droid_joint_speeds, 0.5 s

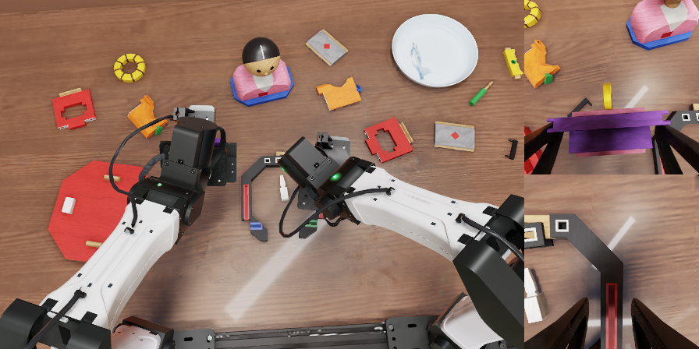R joints 42 99 54 -35 14 49, 276 -65 33, 34 -6 -94, -16 -99 1, 38. L joints -21 79 41 -13 -11 -11, 342 153 104, 64 -6 -76, -10 -99 -1, 80. Camera 30 52 850, 33 0 -94, -6 -100 -2

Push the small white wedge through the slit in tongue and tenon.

[-0.02, 0.06, -0.03, 0.10, 0.00, -0.03, 0.59, 0.00, 0.00, 0.00, 0.00, 0.00, 0.00, 0.57]
